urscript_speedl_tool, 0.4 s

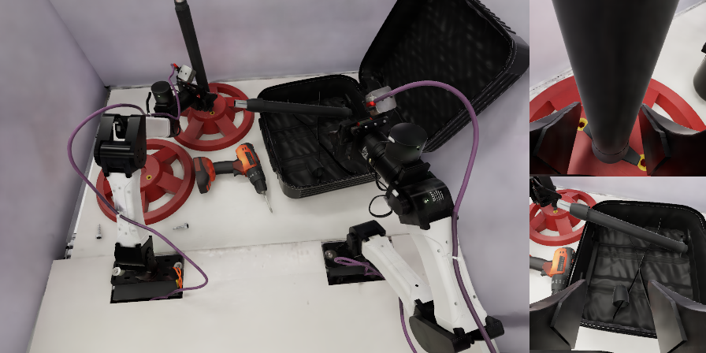R 179 540 425, -35 21 91, 93 1 36, 67. L -219 754 774, 60 7 79, 80 -5 -60, 62. Camera 870, -2 87 49, 100 2 0

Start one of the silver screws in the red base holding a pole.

speedl(in_tool([0.000, 0.000, 0.000, 0.00, 0.00, 0.00]), a=5) # right
rq_move(73) # right
speedl(in_tool([0.030, 0.003, -0.028, 0.00, -0.01, 0.00]), a=5) # left
rq_move(108) # left
